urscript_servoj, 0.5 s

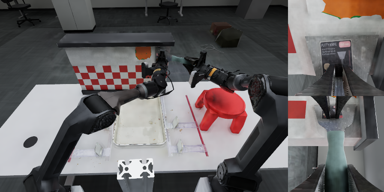R joints -15 105 -59 -64 -62 -48, 473 -242 280, 84 54 1, -2 1 100, 27. L joints -50 133 -114 -67 -39 -32, 517 -131 275, 97 -25 0, 0 0 100, 9. Camera -121 -4 637, 72 -4 -70, -5 -100 -1
servoj([-0.2580, 1.8413, -1.0383, -1.1173, -1.0806, -0.8395]) # right
rq_move(187) # right
servoj([-0.8807, 2.3289, -1.9943, -1.1692, -0.6875, -0.5671]) # left
rq_move(232) # left

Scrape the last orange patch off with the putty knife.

servoj([-0.1989, 1.8155, -1.0221, -1.1045, -1.0540, -0.8351]) # right
rq_move(255) # right
servoj([-0.8372, 2.3160, -1.9795, -1.1511, -0.6608, -0.5818]) # left
